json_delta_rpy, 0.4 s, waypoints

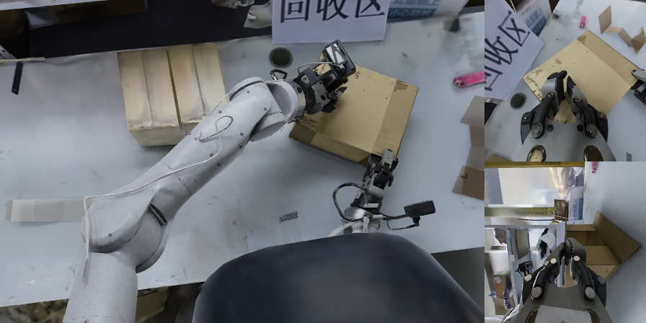R 368 -314 112, 84 -54 0, 0 -1 -100, 2. L 517 -223 153, 30 -81 -50, -94 -34 0, 0. Camera 191 34 969, 22 -3 -97, -12 -99 0

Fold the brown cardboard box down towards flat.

{"right": {"position": {"x": -0.1, "y": 0.0, "z": 0.1}, "rotation": {"roll": 0.1, "pitch": 0.1, "yaw": 0.1}, "grip": 0.00}, "left": {"position": {"x": 0.4, "y": -3.8, "z": -5.3}, "rotation": {"roll": 0.0, "pitch": 0.0, "yaw": -0.2}}}
